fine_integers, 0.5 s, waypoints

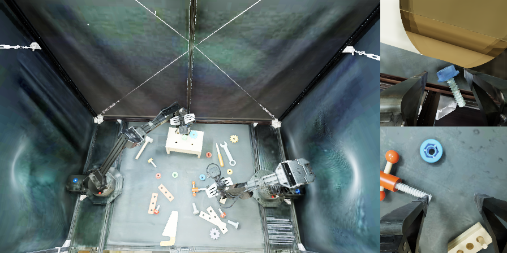R 8 -150 40, 34 22 -91, 48 -88 -4, 59. L 381 15 27, -6 -18 -98, -17 97 -17, 48. Camera -209 10 1240, 44 -2 -90, 1 -100 3
783,-15023,3962,-28575,-7114,-5917,5940,38123,1478,2701,2538,-30407,2676,4834

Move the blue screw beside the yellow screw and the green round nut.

768,-15004,3964,-28563,-7128,-5926,5940,37877,1736,1851,2689,-30095,2283,4780
